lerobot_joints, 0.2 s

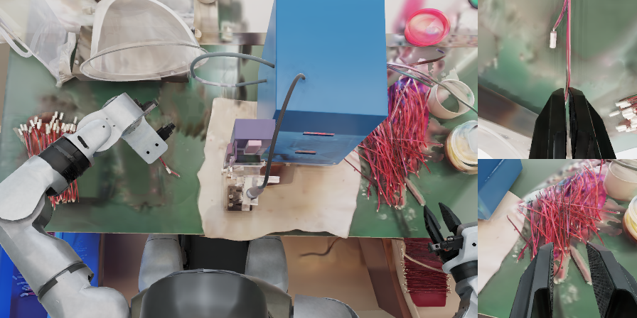R joints 45 -54 -33 15 58 -8 53, 147 -399 115, 87 16 -47, 18 -98 -1, 24. L joints -77 55 -82 9 19 0 -71, 316 166 51, 15 15 -98, -69 73 1, 2. Camera 148 -2 855, 12 -6 -99, -1 -100 6
{"right_j1.pos": 44.9, "right_j2.pos": -54.1, "right_j3.pos": -32.9, "right_j4.pos": 15.1, "right_j5.pos": 57.8, "right_j6.pos": -7.8, "right_j7.pos": 52.5, "right_grip.pos": 29, "left_j1.pos": -77.4, "left_j2.pos": 55.5, "left_j3.pos": -81.8, "left_j4.pos": 8.7, "left_j5.pos": 19.3, "left_j6.pos": -0.4, "left_j7.pos": -71.3, "left_grip.pos": 2}

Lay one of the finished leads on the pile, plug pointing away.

{"right_j1.pos": 44.9, "right_j2.pos": -54.1, "right_j3.pos": -32.9, "right_j4.pos": 15.1, "right_j5.pos": 57.8, "right_j6.pos": -7.8, "right_j7.pos": 52.5, "right_grip.pos": 29, "left_j1.pos": -79.8, "left_j2.pos": 60.3, "left_j3.pos": -76.6, "left_j4.pos": 9.3, "left_j5.pos": 5.5, "left_j6.pos": -6.1, "left_j7.pos": -78.2, "left_grip.pos": 0}
